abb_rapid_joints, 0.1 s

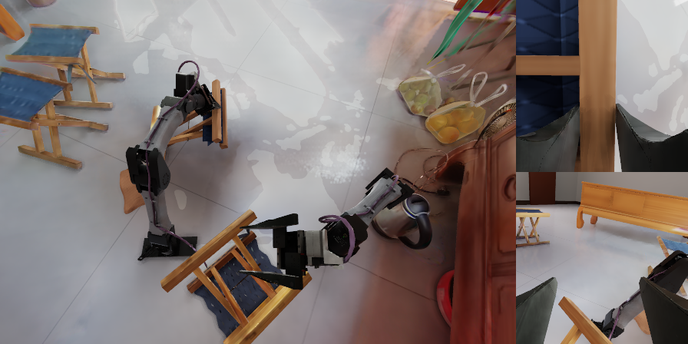R joints 127 54 60 25 33 -27, -100 -7 495, -1 90 43, 99 -5 15, 81. L joints -13 119 112 -32 13 -36, 533 128 215, 69 -39 -61, 4 -82 57, 32. Camera -182 -21 990, 46 -3 -89, -3 -100 1
T_ROB_R: MoveAbsJ [127.2,54.4,59.5,25.1,32.5,-26.9], vmax, fine, tool0;
T_ROB_R: g_MoveTo 80.8;
T_ROB_L: MoveAbsJ [-12.7,118.6,112.1,-32.4,13.3,-35.6], vmax, fine, tool0;
T_ROB_L: g_MoveTo 31.6;

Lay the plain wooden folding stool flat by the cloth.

T_ROB_R: MoveAbsJ [134.4,59.2,56.6,27.3,38.4,-39.0], vmax, fine, tool0;
T_ROB_R: g_MoveTo 79.8;
T_ROB_L: MoveAbsJ [-14.9,120.2,106.5,-28.8,6.6,-28.8], vmax, fine, tool0;
T_ROB_L: g_MoveTo 0.0;
